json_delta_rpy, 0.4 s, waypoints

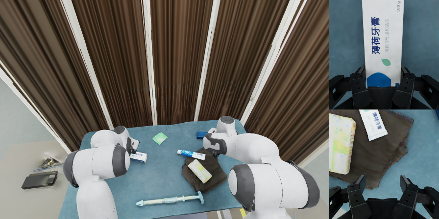R 483 -319 153, -3 -7 -100, 76 -65 2, 62. L 566 279 34, 8 -5 -100, -96 25 -8, 55. Camera -77 33 1138, 71 -1 -71, -3 -100 -1

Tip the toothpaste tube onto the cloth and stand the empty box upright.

{"right": {"position": {"x": 38.1, "y": 65.1, "z": -25.9}, "rotation": {"roll": -1.9, "pitch": 2.0, "yaw": 8.8}}, "left": {"position": {"x": -8.7, "y": -3.9, "z": 6.6}, "rotation": {"roll": 16.5, "pitch": -4.8, "yaw": -1.6}}}
